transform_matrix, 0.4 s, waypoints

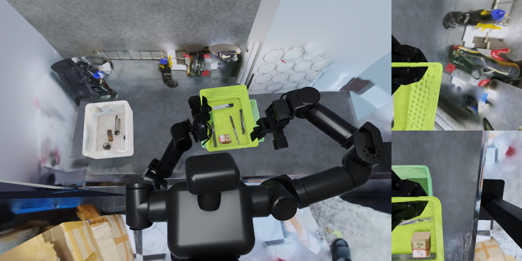R 292 -251 185, -11 22 -97, -6 97 23, 6. L 514 -11 184, 85 -9 -52, 5 -97 24, 6. Camera -7 31 1212, 32 0 -95, -4 -100 -1
right matrix: -0.992 -0.062 -0.111 0.292 -0.085 0.971 0.221 -0.251 0.095 0.229 -0.969 0.185; gripper: 0.006
left matrix: 0.523 0.046 0.851 0.514 0.229 -0.969 -0.088 -0.011 0.821 0.241 -0.518 0.184; gripper: 0.006

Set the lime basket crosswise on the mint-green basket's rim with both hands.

right matrix: -0.993 -0.054 -0.103 0.297 -0.076 0.971 0.227 -0.266 0.088 0.234 -0.968 0.183; gripper: 0.000
left matrix: 0.520 0.041 0.853 0.516 0.224 -0.971 -0.090 -0.028 0.824 0.238 -0.514 0.184; gripper: 0.000
